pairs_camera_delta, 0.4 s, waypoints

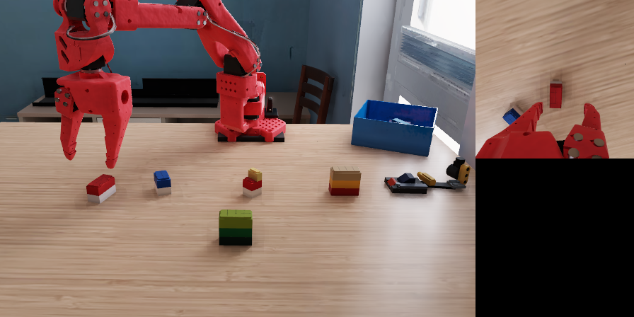R -154 -4 494, -1 92 39, -95 -13 28, 44. Camera 245, 0 -92 -40

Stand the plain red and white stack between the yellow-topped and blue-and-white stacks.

position x=+3 y=+26 z=+11 rotation rx=+0.6 ry=+0.5 rz=-0.3 grip=-13
